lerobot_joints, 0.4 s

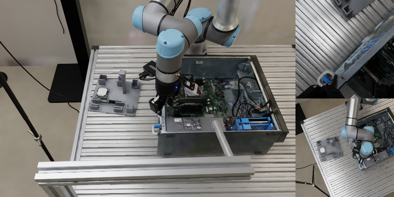R joints 56 -77 98 -111 -90 -78, 541 -206 204, 0 0 -100, -69 72 0, 58. Camera 1114 -287 954, -64 2 -77, 3 100 0
{"j1.pos": 55.9, "j2.pos": -77.4, "j3.pos": 97.8, "j4.pos": -110.8, "j5.pos": -90.0, "j6.pos": -78.2, "grip.pos": 66}

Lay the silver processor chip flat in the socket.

{"j1.pos": 38.7, "j2.pos": -77.7, "j3.pos": 100.2, "j4.pos": -112.9, "j5.pos": -89.9, "j6.pos": -71.9, "grip.pos": 66}
